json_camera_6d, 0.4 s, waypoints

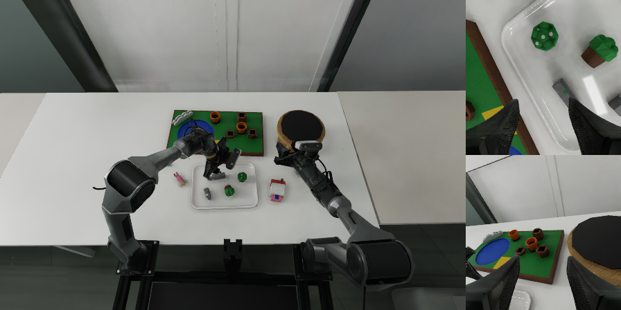R 187 -33 842, -34 -62 71, 92 -7 38, 55. L -44 35 941, 23 37 90, -42 87 -25, 58. Camera 907, 0 -52 -86
{"right": {"position": [0.187, -0.033, 0.842], "rotation": [0.183, -0.780, -0.598, 0.922, -0.074, 0.379], "gripper": 0.055}, "left": {"position": [-0.044, 0.035, 0.941], "rotation": [0.875, 0.323, -0.359, -0.425, 0.869, -0.252], "gripper": 0.058}}

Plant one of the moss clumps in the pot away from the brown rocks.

{"right": {"position": [0.215, -0.046, 0.842], "rotation": [0.156, -0.773, -0.615, 0.962, -0.022, 0.272], "gripper": 0.055}, "left": {"position": [-0.024, 0.107, 0.903], "rotation": [0.605, 0.753, -0.260, -0.792, 0.601, -0.102], "gripper": 0.059}}
